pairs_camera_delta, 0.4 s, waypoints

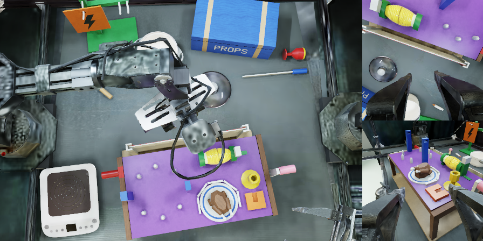R 241 228 712, -94 -29 17, 32 -93 19, 63. L 0 -2 704, 12 39 91, -86 50 -10, 33. Camera 949, -1 -21 -98

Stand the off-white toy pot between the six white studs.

R: rotation rx=+0.1 ry=+0.0 rz=+0.0 grip=+1 | L: position x=-71 y=-122 z=+84 rotation rx=+6.5 ry=-4.7 rz=-1.0 grip=-1
